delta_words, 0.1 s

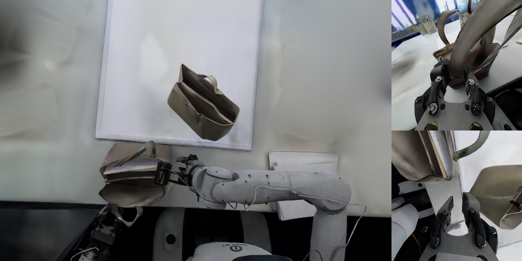R 2 1295 -33, -39 89 23, 20 -17 97, 20. L -223 1347 -179, 37 9 92, 89 24 -38, 30. Camera 1598, 4 100 6, 100 -4 0

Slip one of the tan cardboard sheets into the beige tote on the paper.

R left 24 down 3 near 22 tipaway 1 ccw 4 open 1 L close 30
